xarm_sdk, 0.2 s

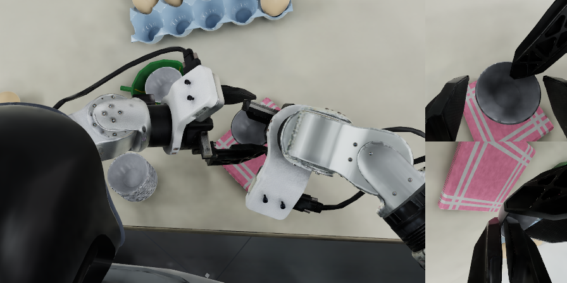R 262 -75 78, 41 42 -81, 15 85 51, 4. L 265 -51 87, 28 -82 -50, -95 -32 1, 67. Camera -17 -195 727, 36 27 -89, 12 -96 -24
right.set_servo_cartesian([261.6, -74.9, 78.1, 147.7, 16.3, 160.1])
right.set_gripper_position(38)
left.set_servo_cartesian([265.2, -50.7, 87.1, 179.3, -59.8, -70.6])
left.set_gripper_position(697)

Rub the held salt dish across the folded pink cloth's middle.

right.set_servo_cartesian([261.6, -74.6, 72.2, 147.7, 16.4, 160.0])
right.set_gripper_position(0)
left.set_servo_cartesian([263.6, -46.0, 87.4, 178.9, -59.3, -69.9])
left.set_gripper_position(704)
